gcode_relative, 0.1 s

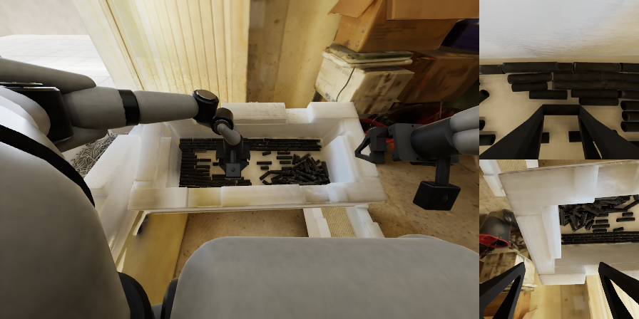R 325 -249 136, 56 3 -83, 1 100 5, 89. L 422 85 -41, -6 4 -100, -3 100 4, 41. Base. Camera 62 61 386, 70 0 -72, 1 -100 0

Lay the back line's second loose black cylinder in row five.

T2 G91 G1 X0.5 Y-0.9 Z-1.6 A-0.2 B-0.1 C-0.2 S39.0
